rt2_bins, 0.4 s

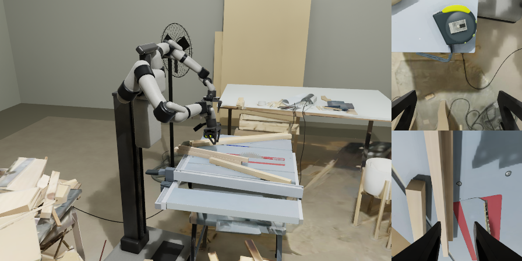R 358 77 98, 23 -1 -97, 9 100 1, 35. L 208 453 154, 3 -17 -99, -99 -15 0, 89. Camera 886 -1646 819, -33 88 -34, 94 35 0

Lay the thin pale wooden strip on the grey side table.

0 124 118 128 127 129 126 152 128 128 128 128 128 128 0
